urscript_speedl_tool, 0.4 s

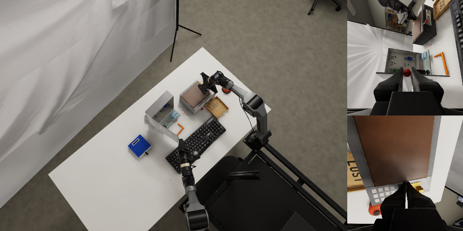R 205 1325 602, -17 96 22, -60 -28 75, 0. L 35 1230 201, -15 19 97, 23 96 -15, 17. Camera 1434, -1 96 28, 100 1 0

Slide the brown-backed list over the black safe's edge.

speedl(in_tool([0.023, -0.001, 0.000, 0.00, 0.00, 0.00]), a=5) # right
rq_move(255) # right
speedl(in_tool([-0.101, -0.011, -0.069, 0.06, -0.28, -0.05]), a=5) # left
rq_move(221) # left
